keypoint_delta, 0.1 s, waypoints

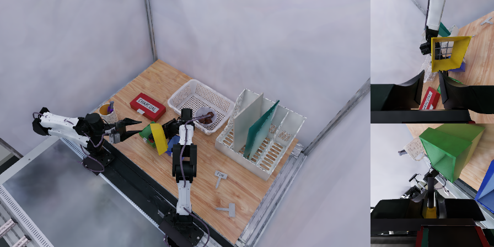R -154 1081 660, -82 50 28, 25 75 -62, 17. L -221 963 613, 100 -6 -2, 3 74 -67, 35. Camera 1235, 0 84 55, 100 0 0

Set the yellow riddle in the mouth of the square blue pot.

R500500500505512490497487511 L503500499500496502500502495
